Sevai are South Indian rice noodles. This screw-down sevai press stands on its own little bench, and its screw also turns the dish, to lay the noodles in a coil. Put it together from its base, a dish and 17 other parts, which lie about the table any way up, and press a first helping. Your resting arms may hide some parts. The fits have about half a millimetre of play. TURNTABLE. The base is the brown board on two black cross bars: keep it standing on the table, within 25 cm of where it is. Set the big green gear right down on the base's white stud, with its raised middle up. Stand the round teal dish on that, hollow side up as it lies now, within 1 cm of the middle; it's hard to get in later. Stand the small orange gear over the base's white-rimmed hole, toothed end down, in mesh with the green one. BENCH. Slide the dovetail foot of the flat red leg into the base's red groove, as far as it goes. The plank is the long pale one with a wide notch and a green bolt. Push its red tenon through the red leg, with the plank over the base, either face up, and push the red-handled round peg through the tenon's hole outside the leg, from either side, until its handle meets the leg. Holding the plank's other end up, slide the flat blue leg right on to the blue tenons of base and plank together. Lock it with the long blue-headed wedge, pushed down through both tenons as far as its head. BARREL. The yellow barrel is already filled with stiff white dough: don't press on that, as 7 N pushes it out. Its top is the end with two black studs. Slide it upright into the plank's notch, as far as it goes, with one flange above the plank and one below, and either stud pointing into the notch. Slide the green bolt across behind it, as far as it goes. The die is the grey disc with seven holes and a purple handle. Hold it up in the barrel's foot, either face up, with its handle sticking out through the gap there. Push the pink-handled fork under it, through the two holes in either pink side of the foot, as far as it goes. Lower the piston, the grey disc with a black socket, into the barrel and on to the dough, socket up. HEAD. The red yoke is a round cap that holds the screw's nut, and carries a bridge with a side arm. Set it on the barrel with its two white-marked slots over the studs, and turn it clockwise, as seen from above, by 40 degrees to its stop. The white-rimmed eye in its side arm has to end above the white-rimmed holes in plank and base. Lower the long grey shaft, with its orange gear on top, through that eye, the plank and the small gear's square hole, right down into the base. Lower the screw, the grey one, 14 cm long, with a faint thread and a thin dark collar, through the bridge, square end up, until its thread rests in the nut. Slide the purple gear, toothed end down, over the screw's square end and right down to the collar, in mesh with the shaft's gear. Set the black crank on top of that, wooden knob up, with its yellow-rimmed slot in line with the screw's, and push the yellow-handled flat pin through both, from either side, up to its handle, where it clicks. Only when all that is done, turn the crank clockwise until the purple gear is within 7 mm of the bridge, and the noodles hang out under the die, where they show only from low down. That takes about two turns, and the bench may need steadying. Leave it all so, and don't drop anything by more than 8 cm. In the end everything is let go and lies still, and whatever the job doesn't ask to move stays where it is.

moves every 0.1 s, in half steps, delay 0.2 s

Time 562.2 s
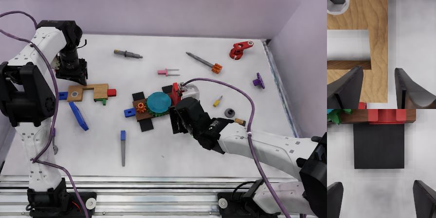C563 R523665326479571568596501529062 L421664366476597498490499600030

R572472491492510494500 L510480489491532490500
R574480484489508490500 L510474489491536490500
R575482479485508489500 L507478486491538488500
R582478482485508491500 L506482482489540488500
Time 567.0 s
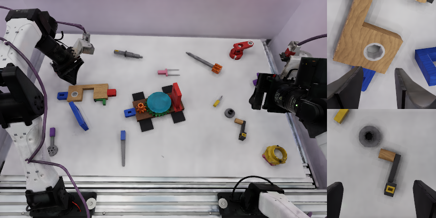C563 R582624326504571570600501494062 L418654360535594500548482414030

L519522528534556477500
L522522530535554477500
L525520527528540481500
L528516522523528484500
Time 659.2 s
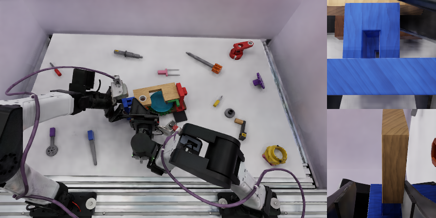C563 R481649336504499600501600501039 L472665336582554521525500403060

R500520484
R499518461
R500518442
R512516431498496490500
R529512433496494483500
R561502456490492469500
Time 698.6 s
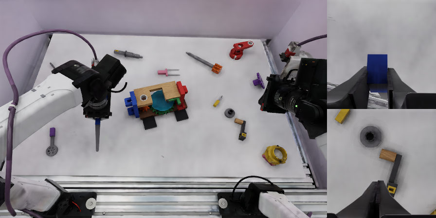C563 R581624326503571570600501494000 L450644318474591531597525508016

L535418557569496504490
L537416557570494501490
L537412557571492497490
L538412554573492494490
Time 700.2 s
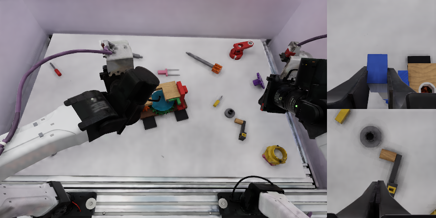C563 R581624326503571570600501494000 L471615336473532591596503527016

L501494506512496497490
L501494504510496500490
L500496502508496500490
L500494502508496500490
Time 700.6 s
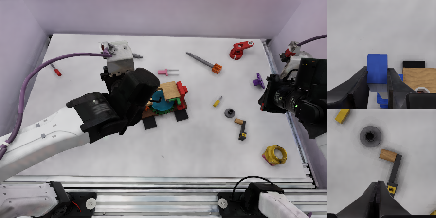C563 R581624326503571570600501494000 L472615337473530592596500528016

L500494502506496499490
hold
hold
hold
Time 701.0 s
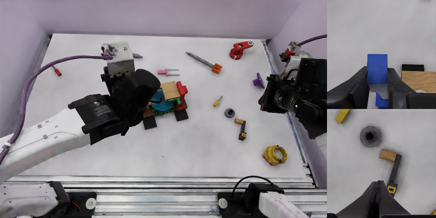C563 R581624326503571570600501494000 L472614337472527592596500529016

hold
hold
hold
hold
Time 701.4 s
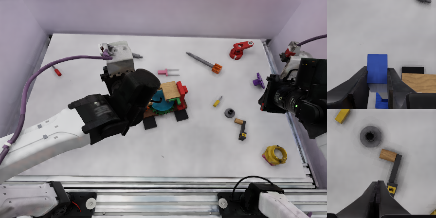C563 R581624326503571570600501494000 L471613337471526592595499530016

L505502503500504498490
L508502506501508496490
L508510506501508496490
L505516505499506496490
L503512505501506496490
L503510503499504496490
L500514502
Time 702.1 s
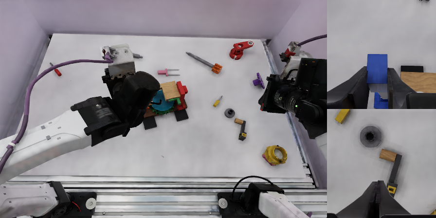C563 R581624326503571570600501494000 L472616337472526592596499529016

L500514502498504499490
L500518502
L500514502
L501506504
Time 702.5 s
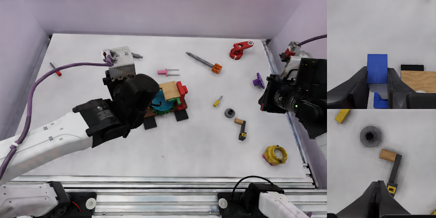C563 R581624326503571570600501494000 L472618337472526593596499529016

L503502503
L503500503
hold
hold
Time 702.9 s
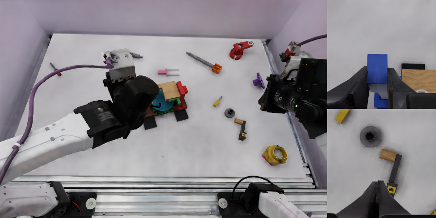C563 R581624326503571570600501494000 L472619337473526593596499529016

hold
hold
hold
hold
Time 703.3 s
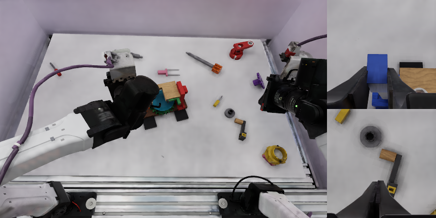C563 R581624326503571570600501494000 L473619337474527593596499527016

hold
hold
L496498501
L496498501
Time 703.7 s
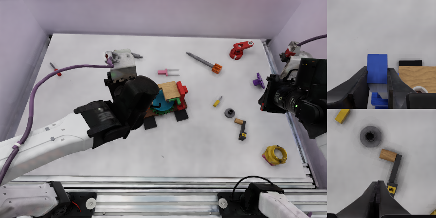C563 R581624326503571570600501494000 L473619337475527593597499526016

L498496500
L498494500
L498494500
L498494500
L498496500
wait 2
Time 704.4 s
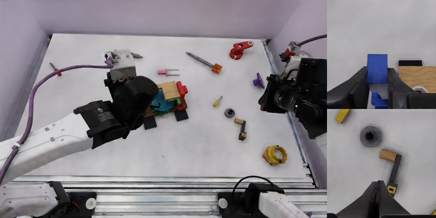C563 R581624326503571570600501494000 L473619337475527593597499526016

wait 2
L498502500
L496504501
L496504501
L496506501
L498506500
L498508499
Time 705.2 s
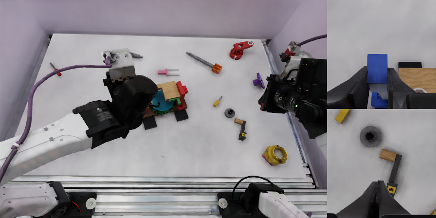C563 R581624326503571570600501494000 L472619338475527593596498527016

L500506498
L500506498
L500506498
L500504498
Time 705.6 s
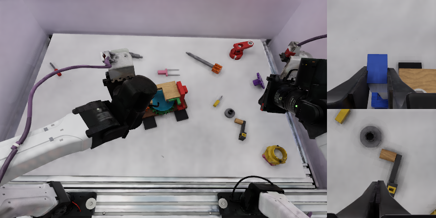C563 R581624326503571570600501494000 L472619338475527593596498527016

hold
hold
hold
hold
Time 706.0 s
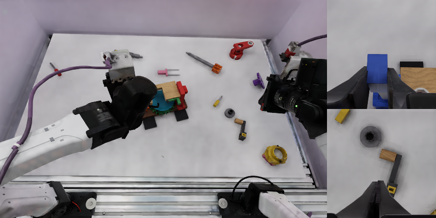C563 R581624326503571570600501494000 L472620338475527593596498527016

L502502501
L502506501
L502508501
L502512501
L500516502
L500520500
L500516500
L500512500
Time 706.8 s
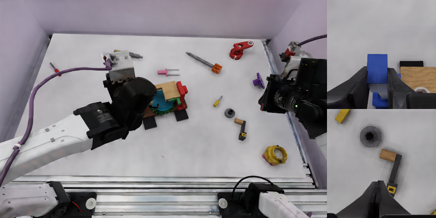C563 R581624326503571570600501494000 L472621338475527593596498527016

L500508502
L502506501
L502506501
L502506501
